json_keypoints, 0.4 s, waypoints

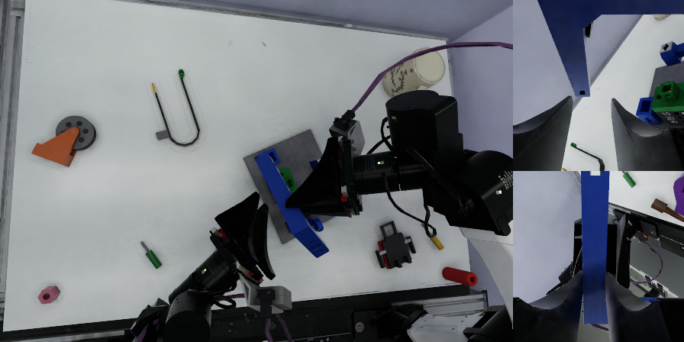R 299 32 268, -7 77 -63, -41 -60 -68, 20. L 295 76 215, 68 -72 17, -45 -58 -68, 37. Camera 297 199 700, 12 -23 -97, -2 -97 23
{"right": {"points": [308.2, -60.8, 344.3, 307.8, 43.7, 282.1, 291.2, 19.6, 254.7]}, "left": {"points": [213.5, 162.3, 194.1, 282.0, 59.6, 195.0, 307.6, 93.1, 234.1]}}

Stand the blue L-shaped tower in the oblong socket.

{"right": {"points": [308.2, -60.8, 344.3, 303.6, 37.7, 275.2, 295.4, 25.7, 261.6]}, "left": {"points": [228.9, 147.3, 211.8, 296.8, 44.5, 219.0, 320.9, 79.3, 258.0]}}
